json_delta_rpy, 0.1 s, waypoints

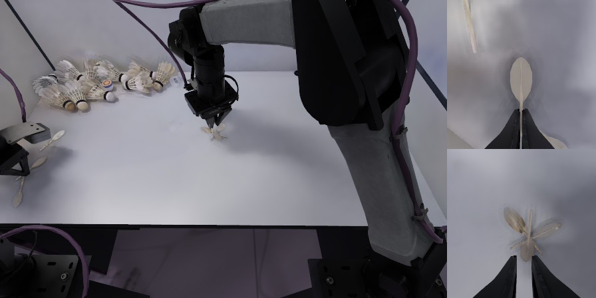R 336 -16 49, -1 0 -100, 49 -87 0, 13. L 216 417 16, -1 0 -100, -50 -87 0, 1. Camera -51 -51 495, 57 2 -82, 1 -100 -1

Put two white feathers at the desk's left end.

{"right": {"position": {"x": 0.9, "y": 0.7, "z": 1.0}, "rotation": {"roll": -0.1, "pitch": -0.5, "yaw": -0.1}, "grip": 0.16}, "left": {"position": {"x": 0.3, "y": -2.1, "z": -0.4}, "rotation": {"roll": -0.3, "pitch": -0.4, "yaw": 0.7}, "grip": 0.00}}
